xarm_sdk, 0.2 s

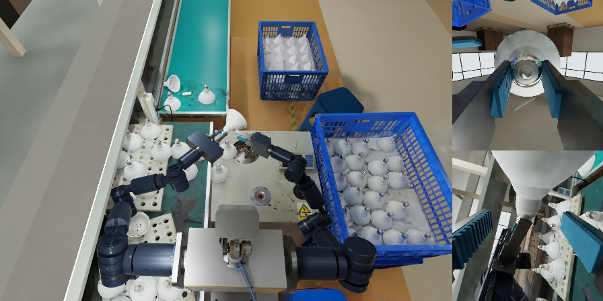R 565 -19 408, 51 86 -5, 17 -16 -97, 60. L 579 57 404, 75 -63 -17, 64 77 0, 25. Camera -137 19 1407, 52 2 -85, 2 -100 0
right.set_servo_cartesian([565.1, -18.8, 408.3, -93.1, -13.3, -29.8])
right.set_gripper_position(553)
left.set_servo_cartesian([579.1, 57.0, 404.3, -180.0, 80.2, 140.0])
left.set_gripper_position(230)

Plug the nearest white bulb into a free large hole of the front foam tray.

right.set_servo_cartesian([565.1, -18.8, 408.1, -93.1, -13.4, -29.8])
right.set_gripper_position(551)
left.set_gripper_position(0)
